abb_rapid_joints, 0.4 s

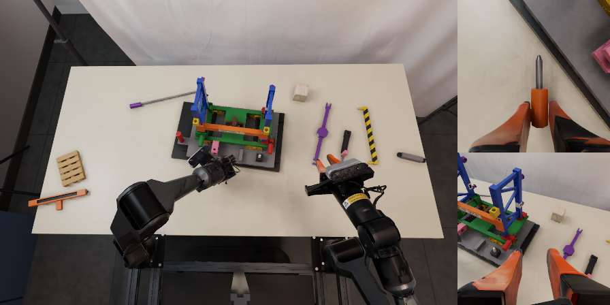R joints 19 35 -36 -2 36 2, 219 -229 291, 83 23 -50, 29 -96 4, 28. L joints -43 113 -62 18 49 -108, 249 83 42, 18 19 -96, 71 -70 0, 16. Camera 2 -3 980, 33 3 -94, 2 -100 -3
T_ROB_R: MoveAbsJ [18.8,35.0,-35.6,-1.7,35.8,1.9], vmax, fine, tool0;
T_ROB_R: g_MoveTo 28.3;
T_ROB_L: MoveAbsJ [-42.9,112.5,-62.4,17.6,49.5,-107.9], vmax, fine, tool0;
T_ROB_L: g_MoveTo 16.1;

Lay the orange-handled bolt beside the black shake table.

T_ROB_L: MoveAbsJ [-42.9,114.4,-61.6,18.4,46.9,-109.2], vmax, fine, tool0;
T_ROB_L: g_MoveTo 0.0;
